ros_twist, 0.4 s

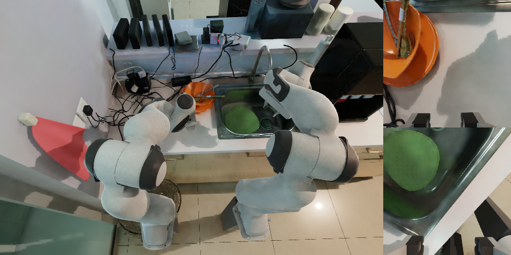R 422 -385 219, -15 29 -95, -86 -51 -2, 45. L 485 45 159, 40 -1 -92, -91 -16 -39, 26. Camera -143 48 1095, 50 -2 -87, -9 -100 -2

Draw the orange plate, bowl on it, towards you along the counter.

right_twist: {linear: {x: 0.007, y: -0.011, z: -0.007}, angular: {x: 0.02, y: 0.03, z: -0.08}}
right_gripper: {position: 0.045}
left_twist: {linear: {x: 0.078, y: -0.069, z: -0.105}, angular: {x: 0.07, y: -0.10, z: -0.40}}
left_gripper: {position: 0.028}
